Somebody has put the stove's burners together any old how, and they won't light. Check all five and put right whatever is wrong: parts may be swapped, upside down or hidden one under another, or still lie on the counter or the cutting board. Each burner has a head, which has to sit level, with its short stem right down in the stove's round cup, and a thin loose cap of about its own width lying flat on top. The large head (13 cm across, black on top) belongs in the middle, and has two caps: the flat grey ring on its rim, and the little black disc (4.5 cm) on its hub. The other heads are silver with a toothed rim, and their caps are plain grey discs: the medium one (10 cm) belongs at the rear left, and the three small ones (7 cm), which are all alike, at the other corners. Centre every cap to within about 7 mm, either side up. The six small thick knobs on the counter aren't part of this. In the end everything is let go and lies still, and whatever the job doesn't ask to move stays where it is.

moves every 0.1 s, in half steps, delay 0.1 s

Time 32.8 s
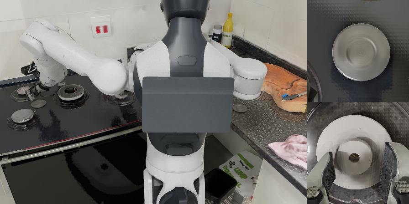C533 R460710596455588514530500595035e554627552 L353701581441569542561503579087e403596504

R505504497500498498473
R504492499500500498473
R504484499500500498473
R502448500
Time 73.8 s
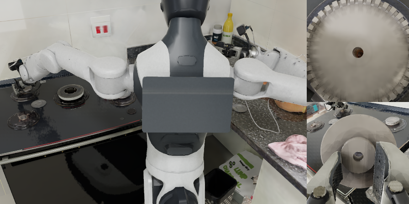C533 R569632567407493537535519592028e656637470 L326709606449569552573503568093e408624526

L502506500
L502508500
L502508500
L500508500
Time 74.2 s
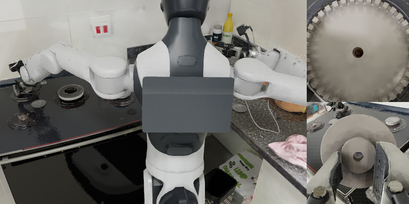C533 R569632567407493537535519592028e656637470 L326710606449569552573503568093e408625526

L498508500
L500508500
L500508500
L500506502
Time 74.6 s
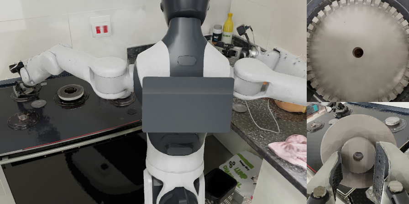C533 R569632567407493537535519592028e656637470 L326711606449569552573503568093e409627526

L498506500
L500508500
L500510500
L500510500
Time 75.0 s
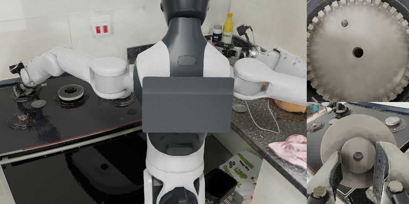C533 R569632567407493537535519592028e656637470 L326712606449568552573503568093e409628527

L500500500
L500500500
hold
hold
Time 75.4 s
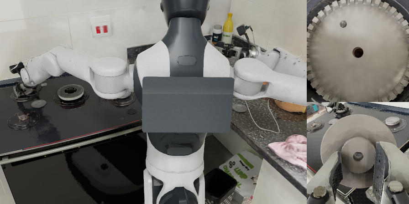C533 R569632567407493537535519592028e656637470 L326712606449569552573503568093e409628527

hold
hold
L500500500500500502516
L500500500502500502516
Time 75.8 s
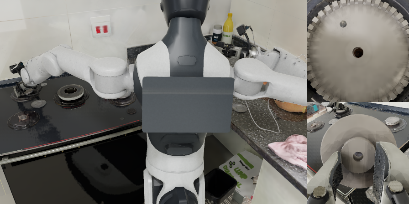C533 R569632567407493537535519592028e656637470 L326712606449568552573503568094e409628527

L500488498500500500513
L499476496
L498438500500500500513
L500410500500500500513
